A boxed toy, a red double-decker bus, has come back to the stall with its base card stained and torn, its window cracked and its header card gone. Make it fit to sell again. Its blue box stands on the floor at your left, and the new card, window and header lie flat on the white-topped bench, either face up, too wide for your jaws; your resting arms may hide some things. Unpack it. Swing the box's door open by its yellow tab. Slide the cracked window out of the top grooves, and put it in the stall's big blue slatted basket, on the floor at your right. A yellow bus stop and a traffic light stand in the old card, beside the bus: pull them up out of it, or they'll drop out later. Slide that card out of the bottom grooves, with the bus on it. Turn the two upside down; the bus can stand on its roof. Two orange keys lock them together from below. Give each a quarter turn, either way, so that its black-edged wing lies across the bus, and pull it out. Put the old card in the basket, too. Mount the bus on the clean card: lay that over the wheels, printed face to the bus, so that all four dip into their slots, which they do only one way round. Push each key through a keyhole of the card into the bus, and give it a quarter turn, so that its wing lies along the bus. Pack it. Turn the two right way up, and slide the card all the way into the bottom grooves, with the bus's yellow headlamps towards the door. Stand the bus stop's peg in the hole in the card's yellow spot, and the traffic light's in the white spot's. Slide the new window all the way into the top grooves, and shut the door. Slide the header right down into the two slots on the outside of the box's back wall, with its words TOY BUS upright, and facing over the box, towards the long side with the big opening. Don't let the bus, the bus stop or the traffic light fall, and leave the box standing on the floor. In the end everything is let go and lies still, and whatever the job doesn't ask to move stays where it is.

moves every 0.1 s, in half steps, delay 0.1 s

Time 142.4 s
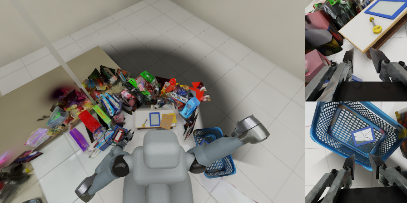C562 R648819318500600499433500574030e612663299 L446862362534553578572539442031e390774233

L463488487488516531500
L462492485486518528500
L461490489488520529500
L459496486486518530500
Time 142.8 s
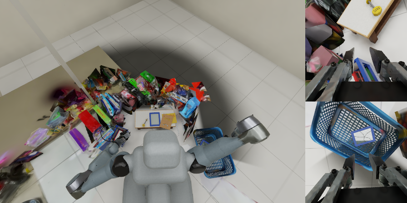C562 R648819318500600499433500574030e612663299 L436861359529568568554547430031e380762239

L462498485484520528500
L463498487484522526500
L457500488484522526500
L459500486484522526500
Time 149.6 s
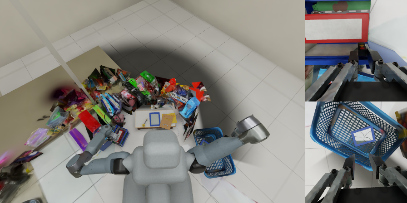C562 R648819318500600499433500574030e612663299 L395878343494600502463499407017e374761265

L503410504
L504406503
L504406503
L504406503
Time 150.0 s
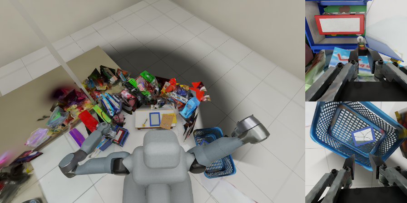C562 R648819318500600499433500574030e612663299 L396860343494600502463500407017e369745266

L507410505504500501500
L509414507506498499500
L525454511515488494500
L534490519521478491500
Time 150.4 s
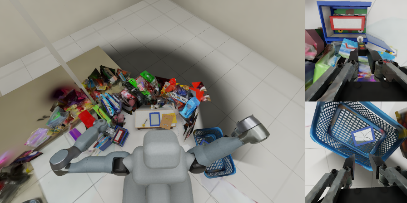C562 R648819318500600499433500574030e612663299 L398844347497599510469508405017e368725268

L542510504520474489500
L541508510522474489500
L543508512522474489500
L543508512520474487500
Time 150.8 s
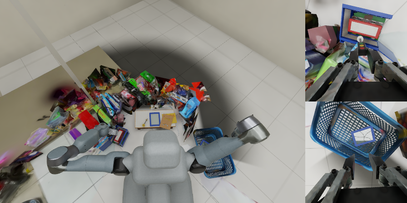C562 R648819318500600499433500574030e612663299 L406845350501597526490526404017e368716270

L545508512520476485500
L545508514522476483500
L547512512521474481500
L545512512519474480500
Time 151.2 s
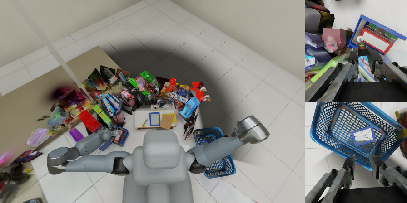C562 R648819318500600499433500574030e612663299 L414847355506590543513542410017e368718269

L545512514519476480500
L545512514521478479500
L545516514519478476500
L545518510517478476500
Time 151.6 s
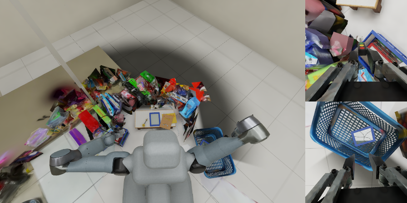C562 R648819318500600499433500574030e612663299 L423848359511581558535551422017e367727268

L543518514520478474500
L543520514518478474500
L539522511516480474500
L540518516518480472500
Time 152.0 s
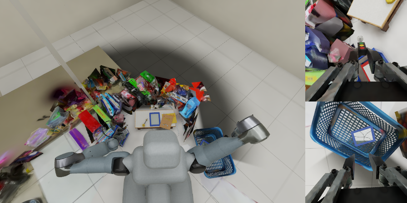C562 R648819318500600499433500574030e612663299 L432851364516569571557553437017e368740265

L536522515518480472500
L539524513518482470500
L536524515516484470500
L534526515516484470500
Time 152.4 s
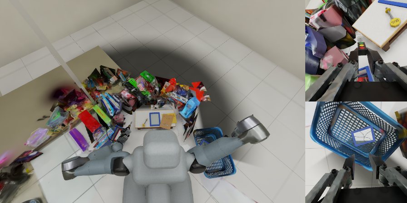C562 R648819318500600499433500574030e612663299 L441854368519554582575545452017e372756261

L536524517518486470500
L536528515516488470500
L534528517516488468500
L532530516516488468500
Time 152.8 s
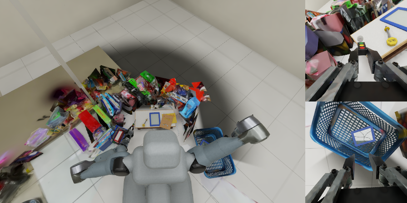C562 R648819318500600499433500574030e612663299 L449858372523538590589531465017e380772257

L534532517514490468500
L536530519514492468500
L534528521516492468500e568574487
L532532518516492468500e576574488
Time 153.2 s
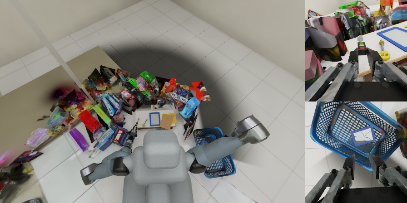C562 R648819318500600499433500574030e612663299 L458862376525520595596510473017e392787255

L516540516511494479500
L503546510503496490500
L497540510503496496500
L503528504503498496500e535524493
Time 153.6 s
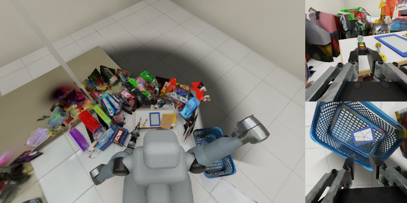C562 R648819318500600499433500574030e612663299 L461870378523512597597501477017e403797254

L502522502e530518488
L492518503
L494518501
L498514502
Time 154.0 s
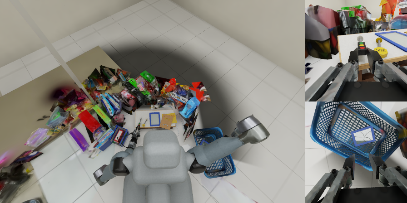C562 R648819318500600499433500574030e612663299 L461874378523512597597500477017e408801253

L499512504
L500514502e524512487
L502512500e526512483
L494508499
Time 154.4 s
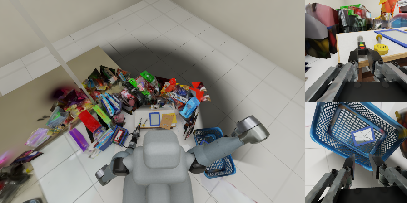C562 R648819318500600499433500574030e612663299 L462876379524511597597500476017e410802253

L492506499
L496504499
hold
hold
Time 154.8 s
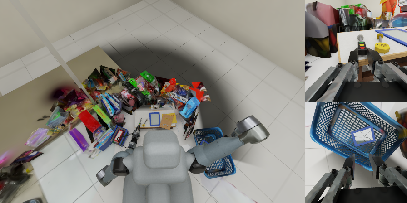C562 R648819318500600499433500574030e612663299 L461877379523511597597500477017e412803252

hold
L498500500500500502514
L498500500500500502514
L498498500500500500511
hold
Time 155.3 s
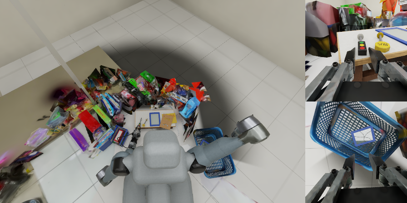C562 R648819318500600499433500574030e612663299 L461877379523512597597501477029e412803252

hold
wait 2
L492492473
L485486444
L489490448
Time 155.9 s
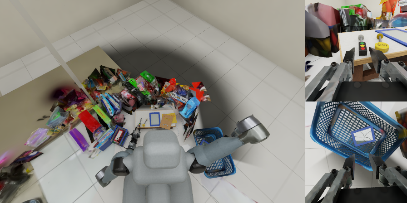C562 R648819318500600499433500574030e612663299 L459876373523512597597501477030e409800249

L493452463e479468447
L490410468500502500500e464450437
L478430455498502500528
L471464446496504499528
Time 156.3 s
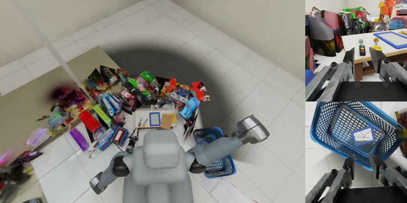C562 R648819318500600499433500574030e612663299 L456865365524513596597501476038e403792239

L464488439494504501520
L462492440494504503506e473450462
L459498442492504503500e481454461
L455500442492504501500
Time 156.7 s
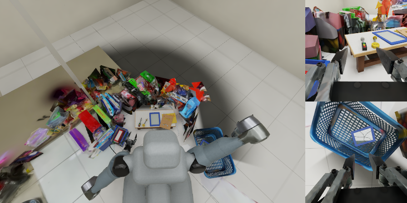C562 R648819318500600499433500574030e612663299 L448864353527519595596501473058e396781233

L451500445494504503500
L453504445494504503500
L451506447492504503500e487458474
L448508451492504503500e492460471
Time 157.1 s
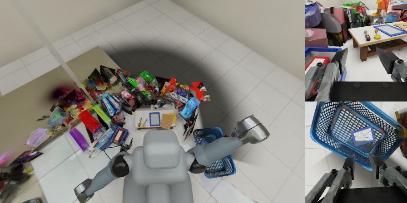C562 R648819318500600499433500574030e612663299 L439864342530524592595501469058e390771229

L440508454494502503500
L440510454494504503500
L437516455491506505500
L437516459491506505500e506476471
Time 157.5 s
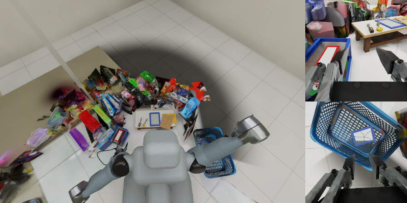C562 R648819318500600499433500574030e612663299 L428866333533529590594500466058e388764226

L432514463492504503500e515482464
L428520468492502503500
L427528474493502505500
L431528476493504505500e512508489
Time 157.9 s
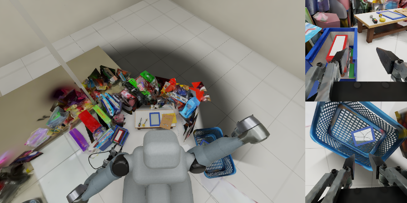C562 R648819318500600499433500574030e612663299 L415870326536535587593500462058e389763223

L441542492
L448556509
L460558513e540568505
L471538506e539550495
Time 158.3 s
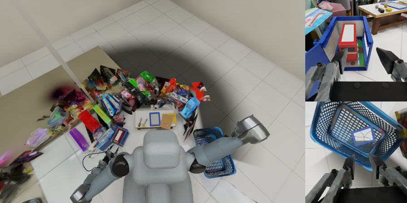C562 R648819318500600499433500574030e612663299 L406879326537536586592500461058e393770224

L475532509
L478532513
L482532512e534544505
L487526506e541542497
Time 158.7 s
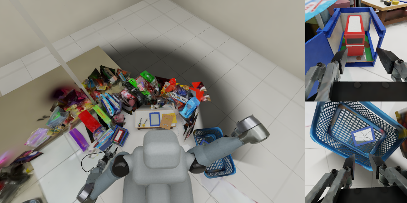C562 R648819318500600499433500574030e612663299 L403885328537537585592500461058e398778225

L483520508
L485514508
L491514505
L496516503e530528500
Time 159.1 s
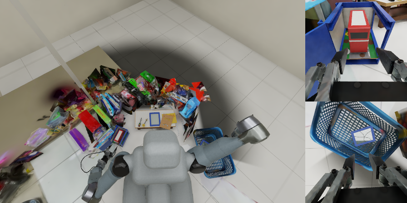C562 R648819318500600499433500574030e612663299 L400888329535537586592501462058e403784226

L496516503e536532499
L487512506
L489506507
L500504502
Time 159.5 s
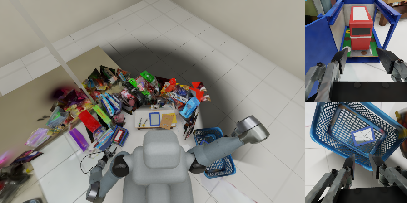C562 R648819318500600499433500574030e612663299 L399890330535537586592500462058e407788227

hold
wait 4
L510506528
L521510553498500500500
L528506564
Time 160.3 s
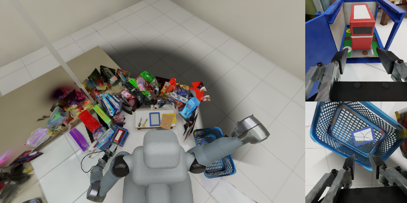C562 R648819318500600499433500574030e612663299 L400892334535538586593500462058e408790229

L525502556e522528519
L519504537e526526514
L510498534
L506496531
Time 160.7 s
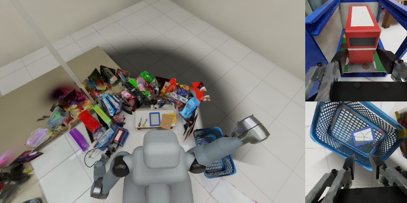C562 R648819318500600499433500574030e612663299 L404894342535538586592500462058e411794232

L510496530
L510498515
L509500511e518512502
L509500511e520514503
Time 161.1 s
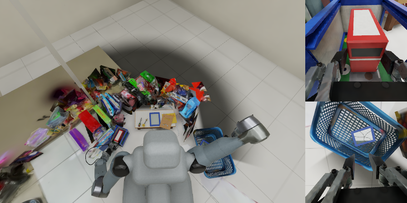C562 R648819318500600499433500574030e612663299 L406894346536538585592500461058e412796234

L504496519
L502496518
L504498517
L506498513
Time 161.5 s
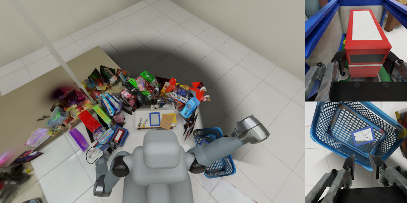C562 R648819318500600499433500574030e612663299 L406893349535537586593500462058e414798234

L507500507
L506500503e512508502
L504500501500502500460e510506499
L498498502500500500460
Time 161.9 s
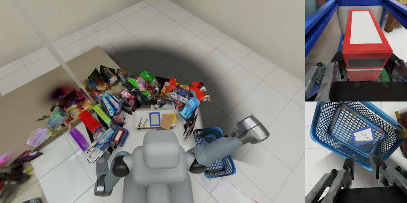C562 R648819318500600499433500574030e612663299 L408893350536537586592500462050e415798235

L498498502500500500460
L498498502500500500460
L498498502500500500460
hold
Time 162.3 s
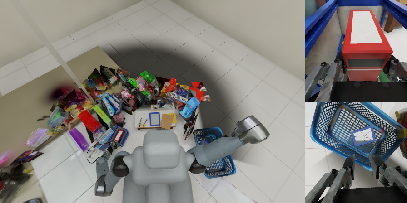C562 R648819318500600499433500574030e612663299 L408893350536537585592500461050e415798234

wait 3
L492498485
L486498470
L477498448
L470500435
L476502450
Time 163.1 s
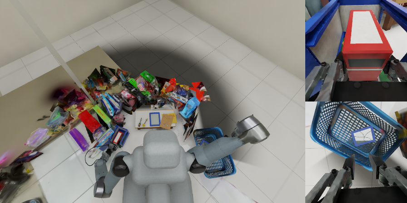C562 R648819318500600499433500574030e612663299 L404893341536537586592500461050e415797232

L476502450e512498483
L476496442e515498482
L474500450
L476500450
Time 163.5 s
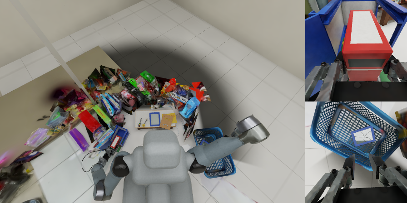C562 R648819318500600499433500574030e612663299 L399893331536538585592500461050e415795228

Re494500513 L476496442500500502490
Re492500515 L477500448
L476496450496500501490e513496482
L475492444496500501490e517494478
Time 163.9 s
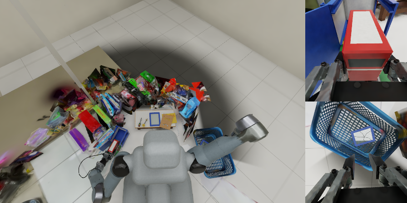C562 R648819318500600499433500574030e611663300 L396892321537539584592500460050e415793225

L474494454
L485472464498498502490
L490446468498500502490
L493454475
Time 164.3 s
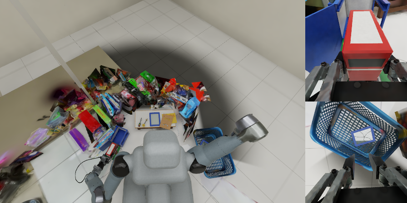C562 R648819318500600499433500574030e611663300 L392888312535542583592499461050e417790219

L499446492e525480463
L504434501e532478456
L502420502
Re494500511 L504442503
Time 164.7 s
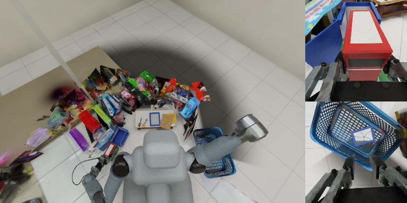C562 R648819318500600499433500574030e611663301 L392876311535543583592499461050e420783211

Re494500513 L506444501
L510434501
L508422501502500502490e521464461
L508444503e522480475
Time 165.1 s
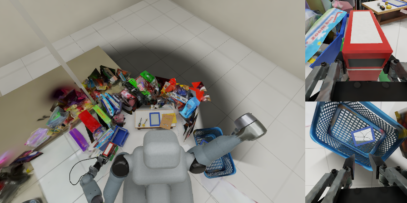C562 R648819318500600499433500574030e610663302 L393864311535543583592500461050e422777204

L515446508505506509490
L524438515504508513490
L528428518504508513490
L522450513505506509490
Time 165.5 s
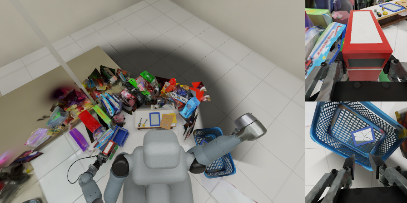C562 R648819318500600499433500574030e610663302 L396853313536544583590507457050e425772199

L532462520506510515490
L544464532507516523490
L542462534508516519490
Re494500511 L544466534508516519490
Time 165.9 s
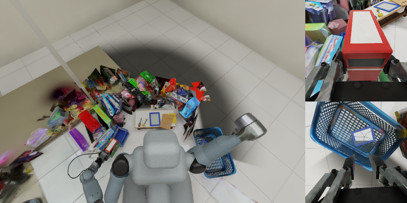C562 R648819318500600499433500574030e610663302 L403846318537546581584519450050e428769197

Re494500511 L550470537509518525490
L542472532508514517490
L544472534508514517490e497492496
L551474539509516525490e496492497
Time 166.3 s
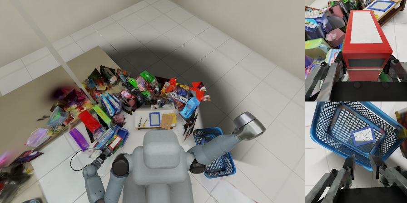C562 R648819318500600499433500574030e610663303 L410843324538549578574534443050e428769196

L546474530508514517490
L548472531508516515490
L552476535507518523490
L544472534508514517490
